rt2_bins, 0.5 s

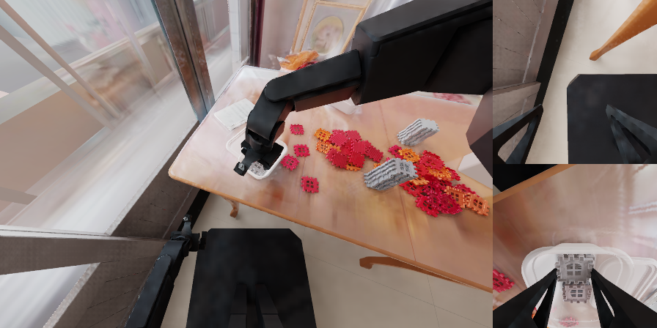R 449 -18 35, -1 0 -100, 61 79 -1, 52. L 251 265 -295, 30 0 -95, -1 -100 0, 99. Base. Camera 219 24 422, 50 0 -86, 0 -100 0

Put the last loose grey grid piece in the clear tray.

0 129 130 127 127 127 129 141 128 128 128 128 128 128 2 128 128 128
